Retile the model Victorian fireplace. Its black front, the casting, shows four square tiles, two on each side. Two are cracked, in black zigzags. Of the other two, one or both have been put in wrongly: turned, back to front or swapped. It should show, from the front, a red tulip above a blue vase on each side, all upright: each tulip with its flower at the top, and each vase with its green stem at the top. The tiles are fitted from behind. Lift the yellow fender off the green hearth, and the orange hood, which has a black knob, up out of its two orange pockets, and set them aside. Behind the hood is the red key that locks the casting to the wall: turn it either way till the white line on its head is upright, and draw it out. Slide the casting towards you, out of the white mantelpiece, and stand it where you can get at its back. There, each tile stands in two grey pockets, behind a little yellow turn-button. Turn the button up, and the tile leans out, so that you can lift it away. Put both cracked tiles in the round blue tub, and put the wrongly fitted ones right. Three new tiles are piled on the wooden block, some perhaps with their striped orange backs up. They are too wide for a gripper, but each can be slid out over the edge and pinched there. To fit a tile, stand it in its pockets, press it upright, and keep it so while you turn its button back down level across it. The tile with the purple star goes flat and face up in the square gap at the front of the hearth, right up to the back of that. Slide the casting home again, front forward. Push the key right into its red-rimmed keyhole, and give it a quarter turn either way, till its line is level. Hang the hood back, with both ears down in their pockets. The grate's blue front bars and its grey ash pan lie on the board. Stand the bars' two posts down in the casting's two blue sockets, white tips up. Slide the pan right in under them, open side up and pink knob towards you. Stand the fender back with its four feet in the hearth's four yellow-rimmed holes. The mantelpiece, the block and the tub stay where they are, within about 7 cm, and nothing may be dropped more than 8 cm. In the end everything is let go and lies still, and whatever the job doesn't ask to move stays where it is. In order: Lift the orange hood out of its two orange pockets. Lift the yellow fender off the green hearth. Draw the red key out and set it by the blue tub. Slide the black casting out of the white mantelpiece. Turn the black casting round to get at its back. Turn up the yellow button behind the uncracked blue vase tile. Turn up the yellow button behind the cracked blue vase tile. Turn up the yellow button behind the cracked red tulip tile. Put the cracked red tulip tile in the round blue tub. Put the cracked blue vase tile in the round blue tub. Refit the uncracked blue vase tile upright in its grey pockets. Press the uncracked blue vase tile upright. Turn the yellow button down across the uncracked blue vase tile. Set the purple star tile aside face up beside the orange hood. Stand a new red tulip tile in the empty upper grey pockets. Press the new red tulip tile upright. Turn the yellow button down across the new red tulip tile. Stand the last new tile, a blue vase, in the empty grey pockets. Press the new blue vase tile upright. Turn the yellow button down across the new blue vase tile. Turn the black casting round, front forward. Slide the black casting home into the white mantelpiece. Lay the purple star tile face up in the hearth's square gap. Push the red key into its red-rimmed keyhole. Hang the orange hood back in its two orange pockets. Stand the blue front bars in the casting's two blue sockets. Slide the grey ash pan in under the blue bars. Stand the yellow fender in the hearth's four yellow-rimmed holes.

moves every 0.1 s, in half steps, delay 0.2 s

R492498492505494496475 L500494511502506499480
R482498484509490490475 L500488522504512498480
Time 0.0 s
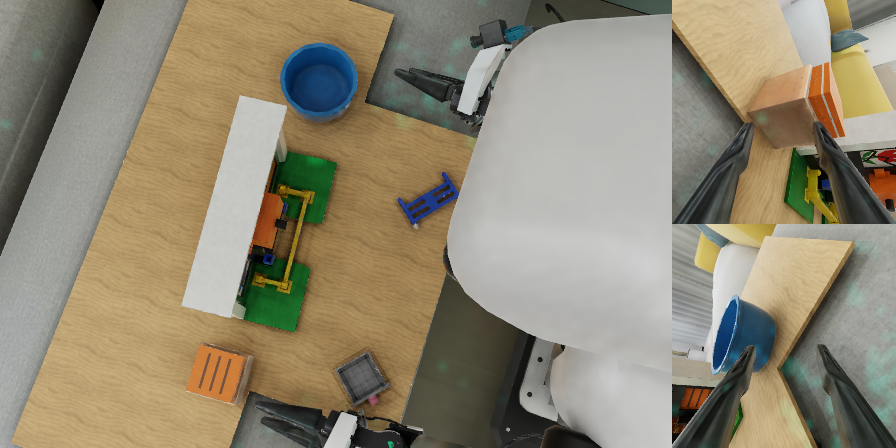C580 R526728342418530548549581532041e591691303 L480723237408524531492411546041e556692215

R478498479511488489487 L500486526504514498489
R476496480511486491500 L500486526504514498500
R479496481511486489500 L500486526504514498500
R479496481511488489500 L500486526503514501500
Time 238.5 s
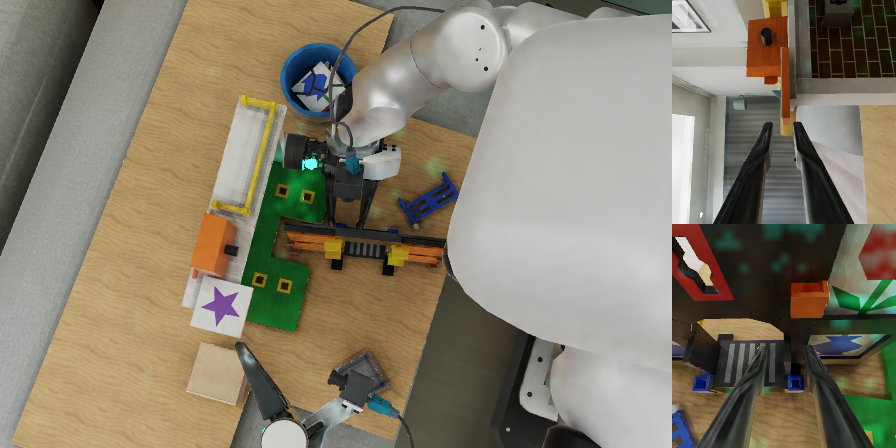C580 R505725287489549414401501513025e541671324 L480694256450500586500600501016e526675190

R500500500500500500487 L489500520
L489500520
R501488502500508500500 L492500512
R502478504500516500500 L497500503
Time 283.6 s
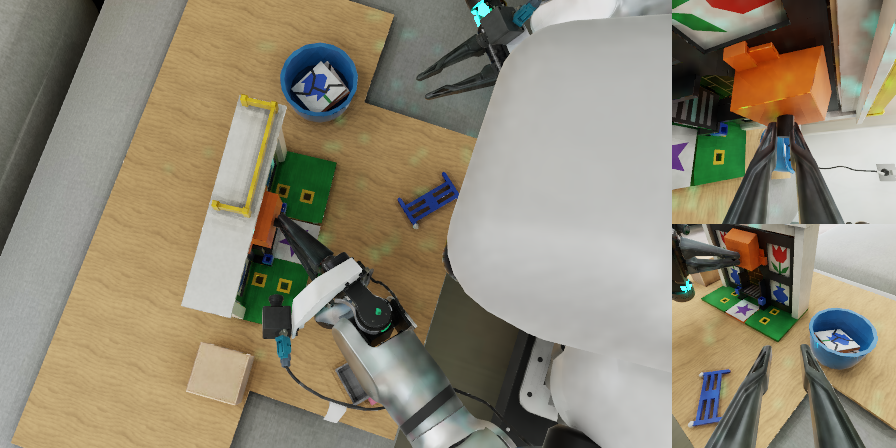C580 R528702327409526466465501594020e600664340 L487709290438518577512406532010e537693223

L501506502
L500506500
hold
hold
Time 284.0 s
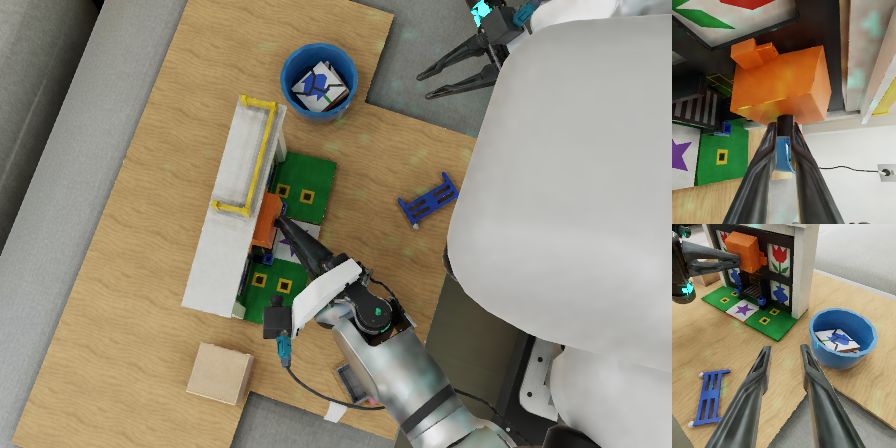C580 R528702327409526466465501594020e600664340 L487710290438518577512406532010e537693223

hold
hold
R500504494508492499493 L501500502500500500515
R500510489516486496493 L500500500500500500515
R499512487517484493500 L500500500500500500511
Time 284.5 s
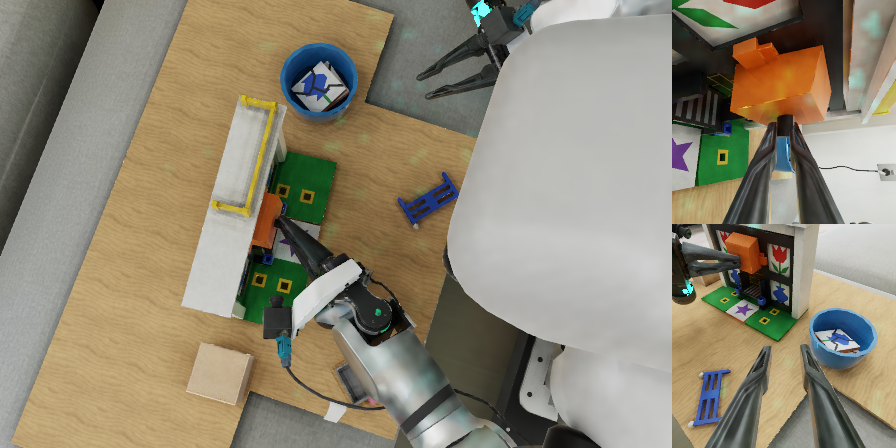C580 R528702327410526466464500593019e600664341 L487710290438518577512406532011e537693223

R498510486517484493500
R498508486517484493500 L507498491
R498510486515484494500 L515496483
R498510486516484496500 L517498478
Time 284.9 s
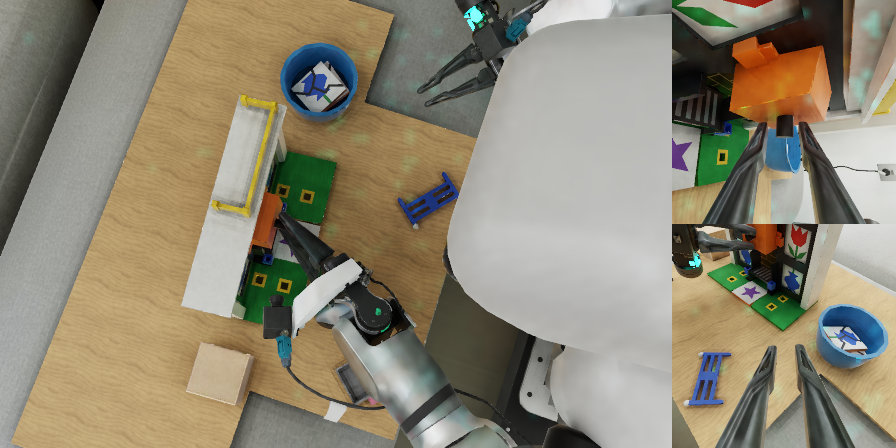C580 R528705324415535460454491588013e599664342 L487710290438518577512406532023e537693223

R498510486517484495500 L517498478498502501500
R498510486517484493500 L516502476495504504500
R498508486517484493500 L516506476493506505500
R498508486517484495500 L516506476492508506500
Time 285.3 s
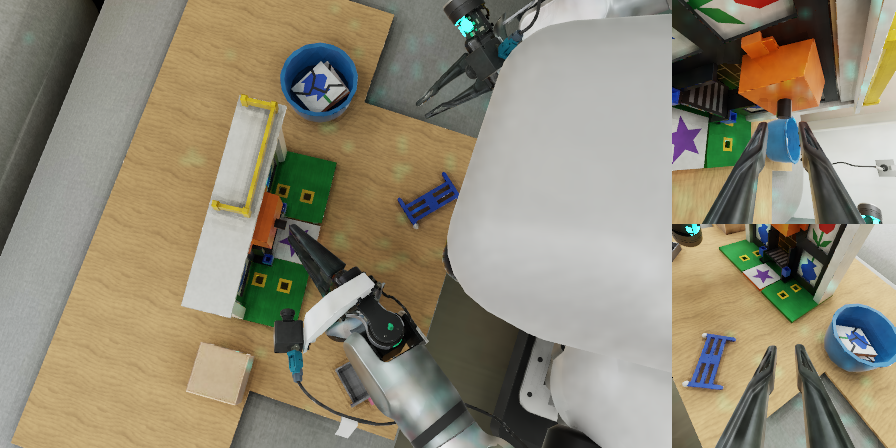C580 R528707322421543456445484582013e597664342 L490709286439518577513406532023e539693219

R498510486517484495500 L514506477492508508500
R498510486517484493500 L514508477492508508500
R498508486515484494500 L515508479491508508500
R498508486516484496500 L515506479491510508500
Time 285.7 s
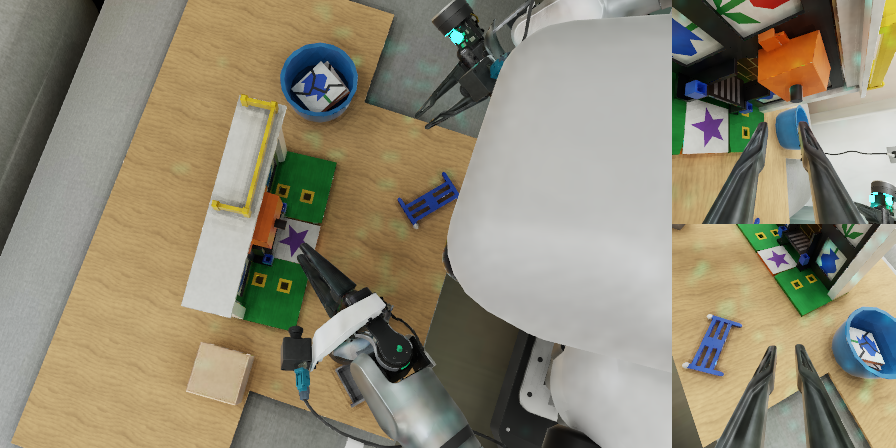C580 R528710319430554453434476571013e595665343 L493710281442520579519409537023e540692212

R498510486517484495500 L516506476492510506500
R496510486517484495500 L516506476492508506500
R496508484516484496500 L517508478492508508500
R497508484516484496500 L515508479492508508500
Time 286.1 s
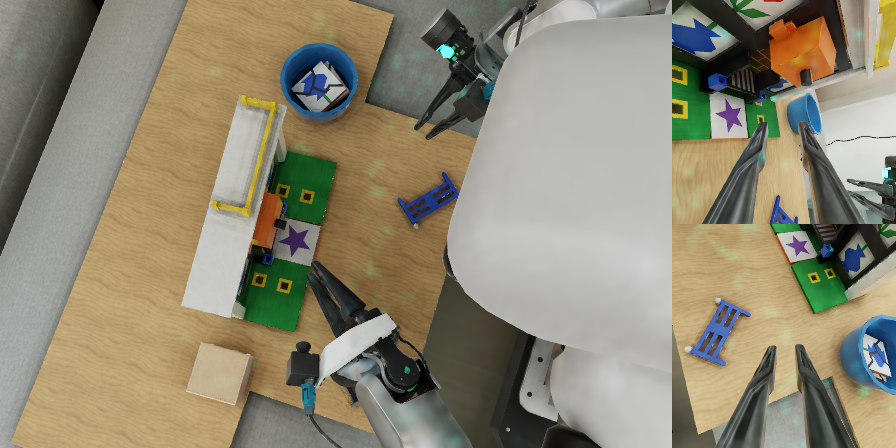C580 R528712316439563453425472560013e593666343 L496712276445522581527413542023e541691207

R498508486517484495500 L514506477492508506500
R498510486517484493500 L514506477492508508500
R498510486517484493500 L516506476492510508500
R496508486516484496500 L516506476492510506500
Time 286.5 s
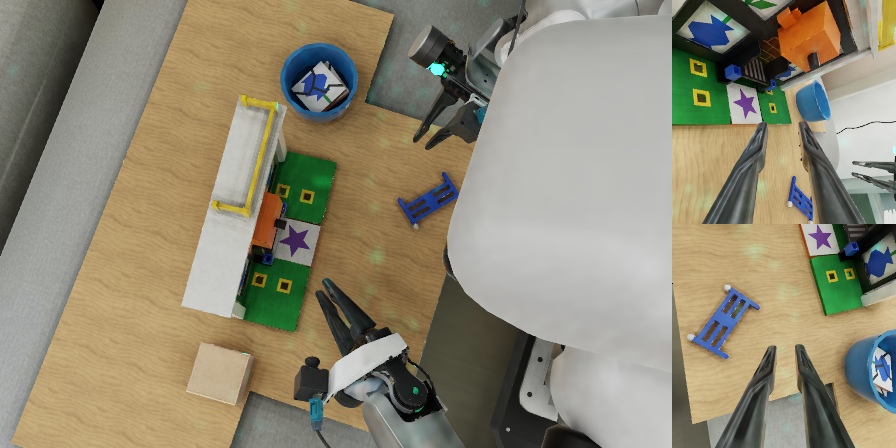C580 R528714313447572455417469547013e590668343 L499713271449524582534417545023e541689202

R496508484516484496500e476502506 L515506479490508507500
R498508486517484495500e473500507 L515508479491508508500
R497508488517484495500 L514508477492508508500
R498510486517484495500 L516508476492508506500
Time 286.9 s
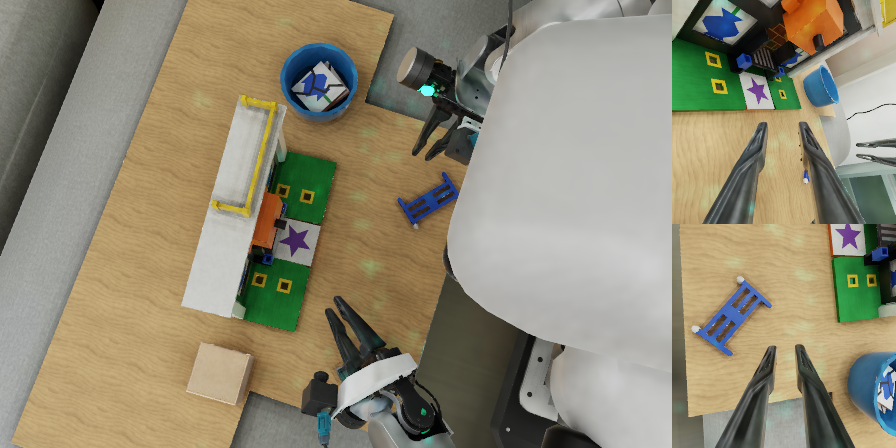C580 R528717310456580458411468533013e586670343 L501715266453527584541423548023e542686197

R497508484516484496500 L517506478492508506500
R496508484516484496500e469500504 L515506479492508508500
R496508486517484495500e464498507 L514506477492510508500
R498508490517484495500 L516506476492510506500
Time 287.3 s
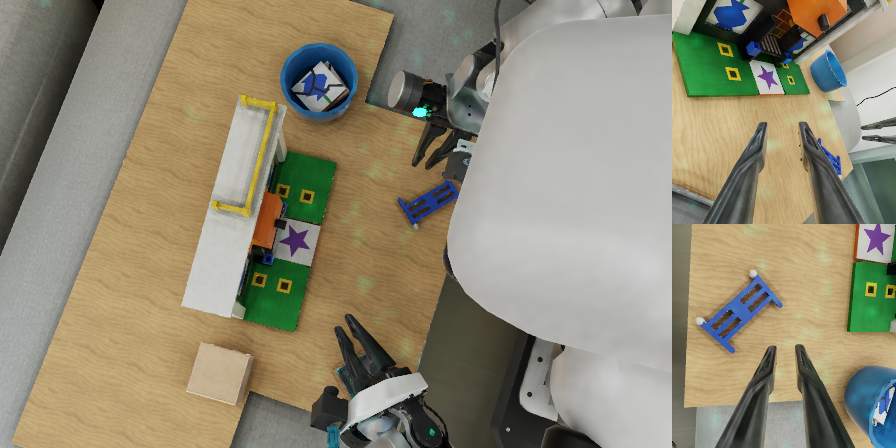C580 R529719307465586464407470519013e582672343 L504716262456529585548428550023e542683193

R498508486516484496500 L516506476492508506500
R496510486516484496500 L514506477492508508500
R496510486517486495500e464500498 L515508479492508508500
R497510488517486495500e459496500 L515508479492508506500
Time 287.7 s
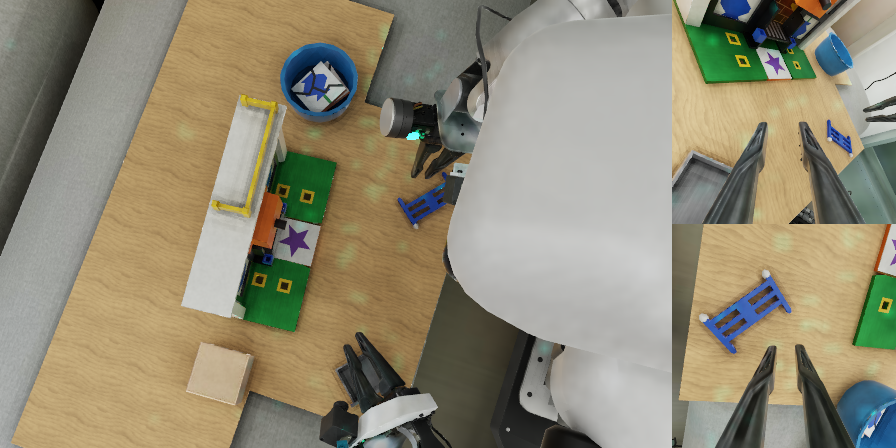C580 R529721305472592471404472504013e576673342 L507718257459532585555434551023e542680190

R495508489517484495500 L516510476490508507500
R497510488517484493500 L513508475490510507500
R498510486515484494500 L514510477492510506500
R496508486516484496500e462498492 L511510476492508506500
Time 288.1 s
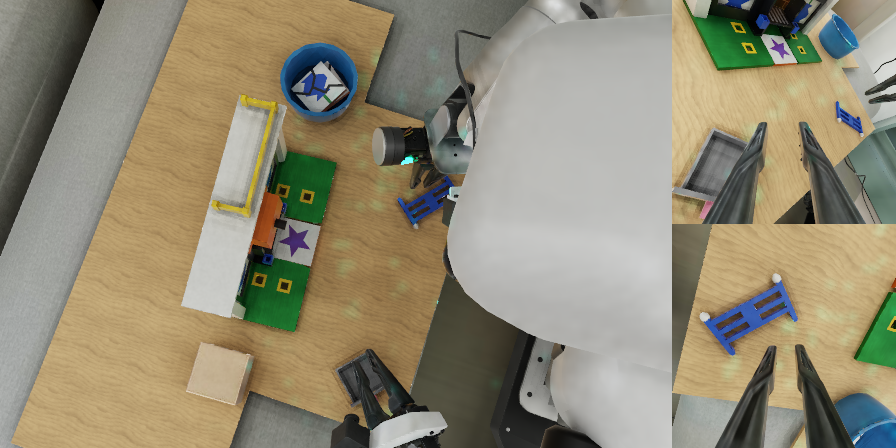C580 R528723303479595479403477492013e570674341 L509719253462535585561440552023e542678187

R497508488517486495500e457494492 L513512475491510504500
R495508489517486495500 L511512476492510506500
R497510488516484496500 L510512478492510506500
R497506493510490498500 L507508486494506502500
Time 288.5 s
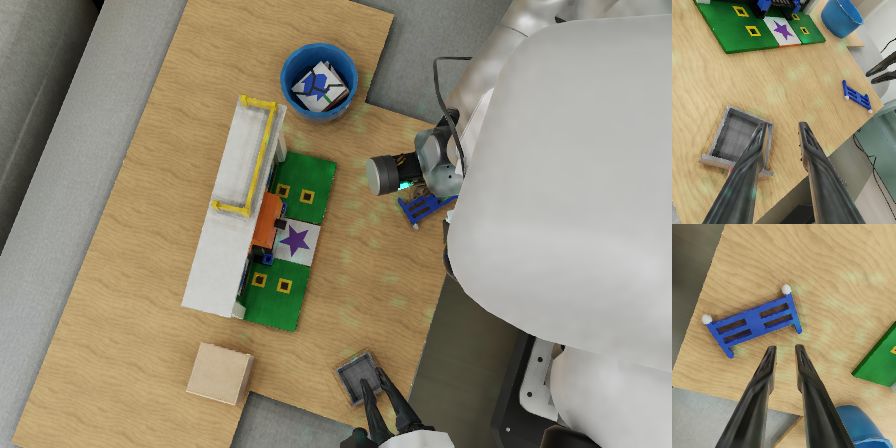C580 R529726299486599490404484478013e562675339 L512721247467539586568447551023e542675185

R497504493508492499500 L505508487494504500500
R497506493511490495500e464488491 L506512484494508502500
R497506493511490495500e462484492 L507510486494508502500
R494504496511490500500 L502510488494506500500
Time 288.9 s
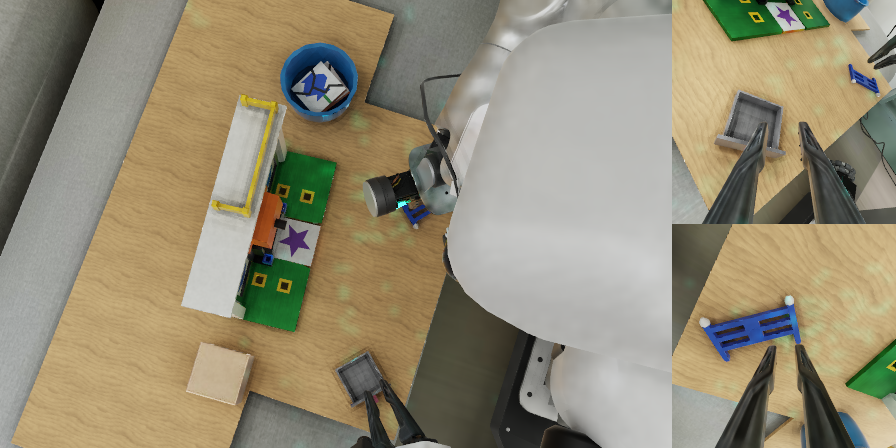C580 R529727297490599496405489470013e558675336 L514723244470543585572451550023e541673184

R498504494510490498500 L502510488494506500500
R498504494509492496500 L502510488496506502500
R498504494508494499500e467484490 L501510491496506502500
R498504494508492499500e466478491 L500508494496506500500
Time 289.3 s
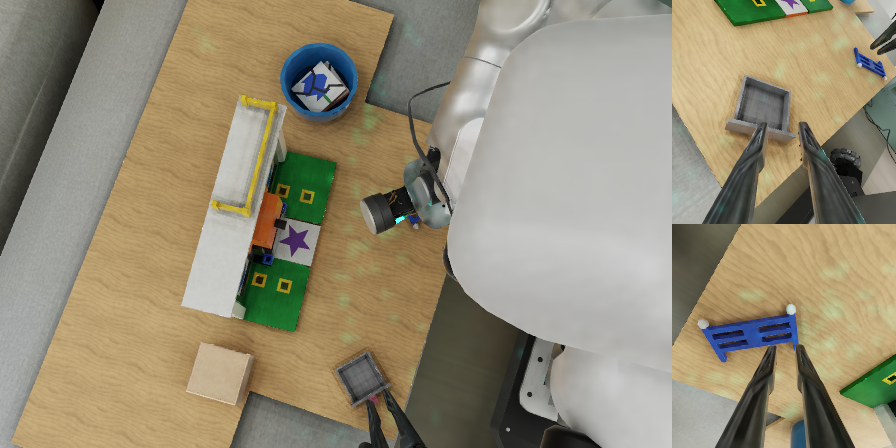C580 R528728296493600503407494463013e552674334 L514726241473546585574454548023e540673183

R495502498508492499500 L501508493497504499500
R497502497506494500500 L501508493498504501500
R497502497506494500500 L500506496496504502500
R497502497506494500500e471480488 L500506496
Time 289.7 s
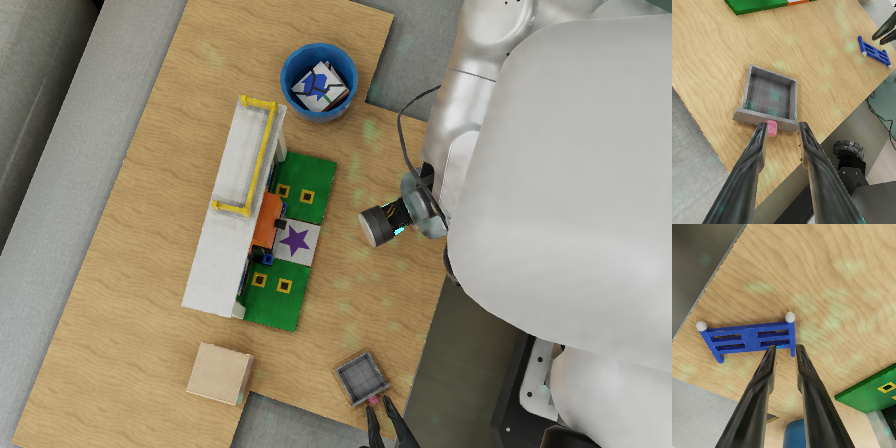C580 R528729295494600507409498459013e547672332 L514727240476548585576455547023e540673184

R497502499506496500500e469476489 L500506496497504499500
R494500502504496500500 L501504497
R497500499502496499500 L501504497
R497500499504496500500 L500504496498502501500
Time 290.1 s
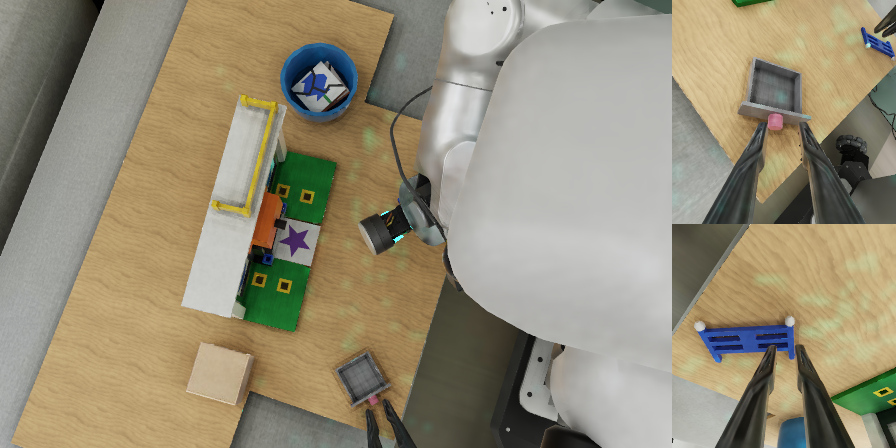C580 R528730294495599511410500456013e543669330 L514729239478549584577456546023e539673184

R497502499504496500500e474480485 L501504497498504501500
R499502498504496498500e471476484 L501504497
R494500500506496500500 L500504496497502499500
R497500497504496500500 L500504496
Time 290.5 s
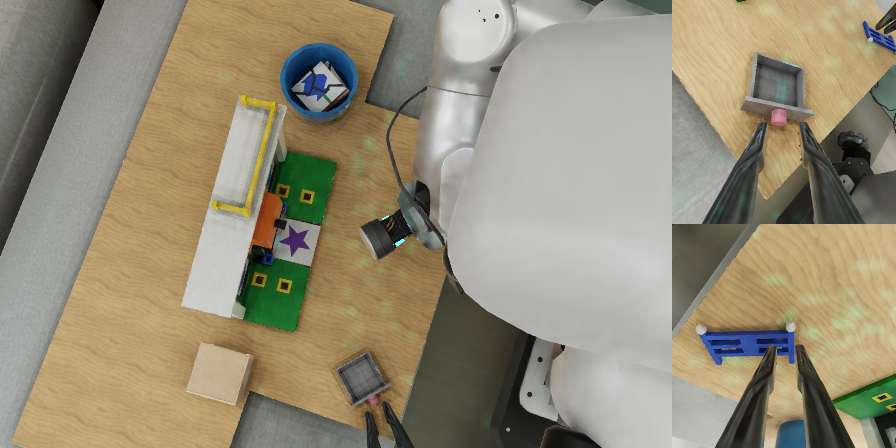C580 R529730294496599512411502455013e541668328 L514729238479550584578457545023e539673184

R497500499504496500500 L501504497498504501500
R497502499504496500500e483486485 L501504497
R497502499504496500500e480484483 L500504496499502498500
R496500500504496500500 L501504497499502498500
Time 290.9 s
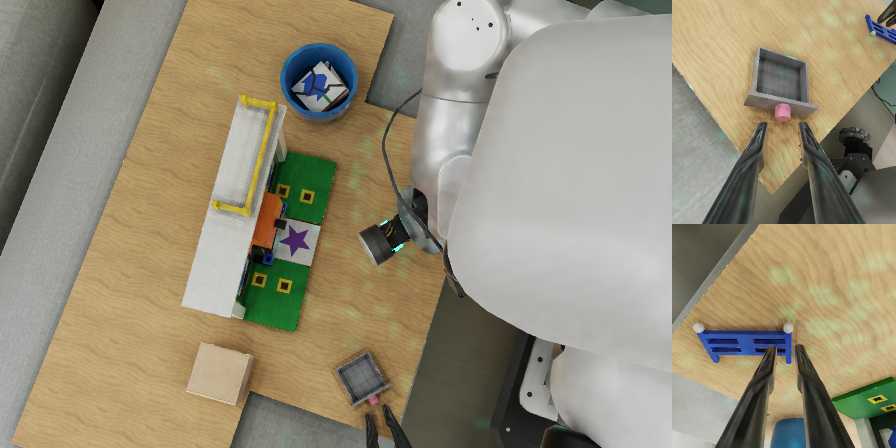C580 R529731293496599514412504452013e539667326 L514730237481551584579458544023e539673184

hold
hold
hold
hold
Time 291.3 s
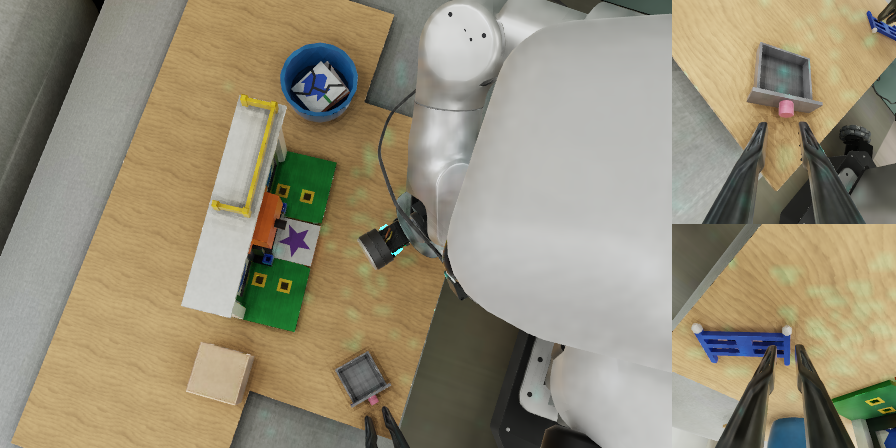C580 R528731293496599516413505451013e536665324 L514731237481552584579458544023e539673184

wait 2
R500504500 L499502503500500500494
R501508497 L499506507500500500494
R503508497 L499506509
R505508496 L499504507
R503508497e491494489 L499504507
R504506498e488490488 L500502504
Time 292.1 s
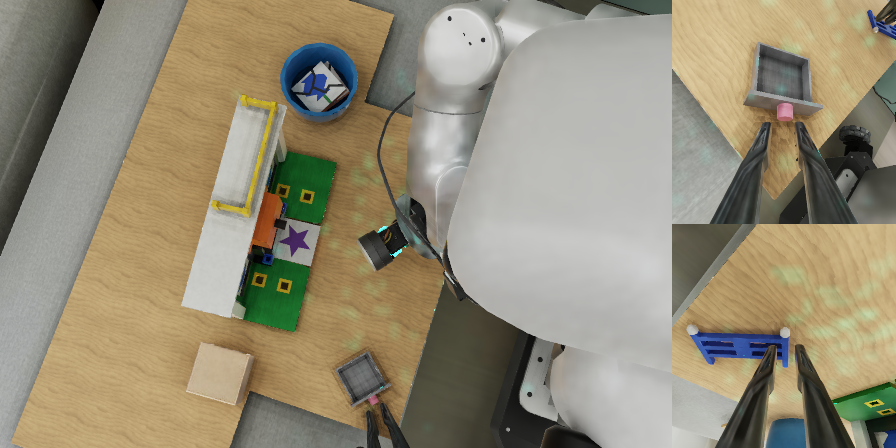C580 R528732293496598517413505451013e536665323 L514732238482552584579457543018e539675185

R498502501 L499502503
R498504501 L497504503
R498506501 L498504505
R500506500 L498502505
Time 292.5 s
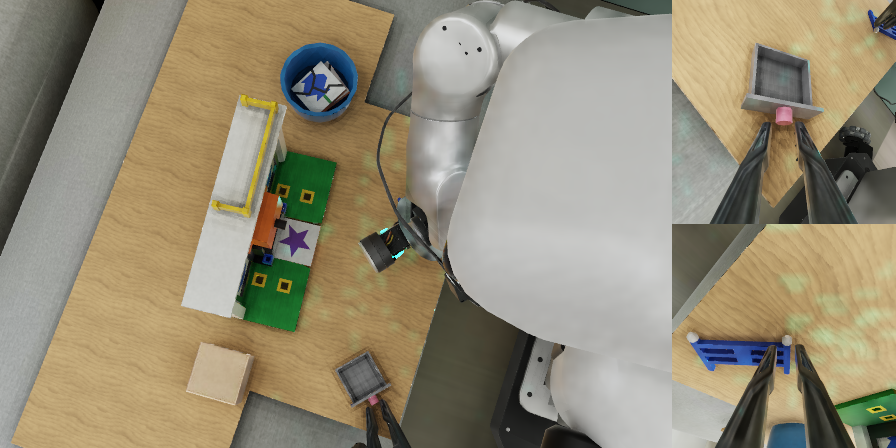C580 R528733293496599517413505451013e535665322 L514732239482551584579457543018e539675186

R504506498 L500502504
R503508501 L499504503
R503508501 L497504503
R502506499 L498502505
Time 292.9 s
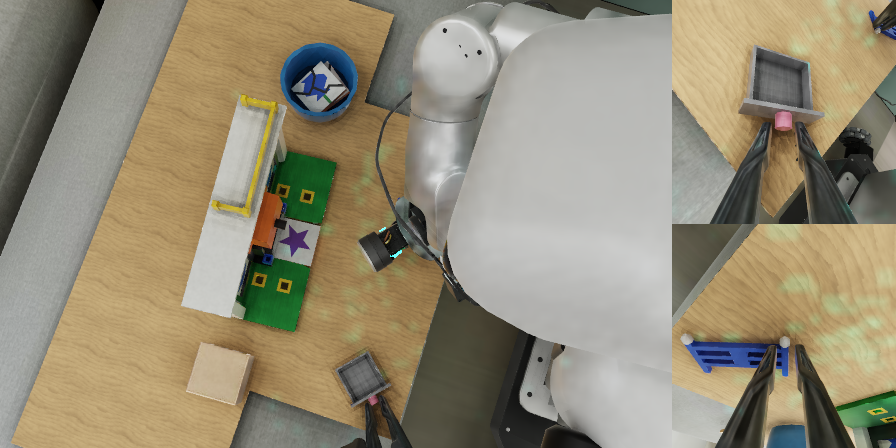C580 R528734293496598517413505451013e535665321 L514733240482551584579457543018e539676187

R502504499 L499502503
R501502502
R501502502
R500504504
